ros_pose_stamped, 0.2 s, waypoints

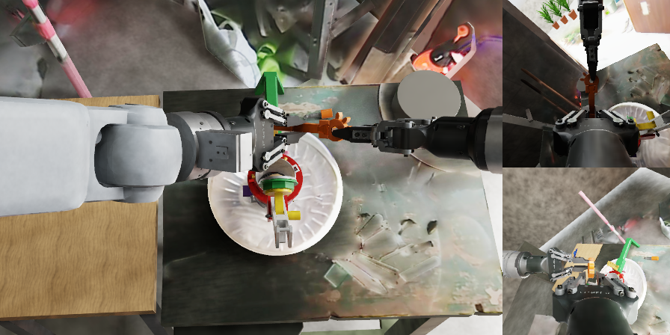R 486 -29 268, 28 81 -52, 49 -59 -65, 21. L 509 24 232, 50 -61 -61, -80 -7 -59, 12. Camera 92 60 959, 43 4 -90, 8 -100 0
right_pose: {position: {x: 0.4859, y: -0.0288, z: 0.2684}, orientation: {x: -0.856, y: -0.163, z: -0.244, w: 0.425}}
right_gripper: {position: 0.0215}
left_pose: {position: {x: 0.5091, y: 0.0236, z: 0.2321}, orientation: {x: 0.584, y: -0.681, z: 0.441, w: 0.009}}
left_gripper: {position: 0.0117}

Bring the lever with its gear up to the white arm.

right_pose: {position: {x: 0.4804, y: -0.0568, z: 0.2806}, orientation: {x: -0.860, y: -0.171, z: -0.244, w: 0.415}}
right_gripper: {position: 0.0218}
left_pose: {position: {x: 0.5091, y: 0.0236, z: 0.2321}, orientation: {x: 0.585, y: -0.681, z: 0.441, w: 0.009}}
left_gripper: {position: 0.0000}
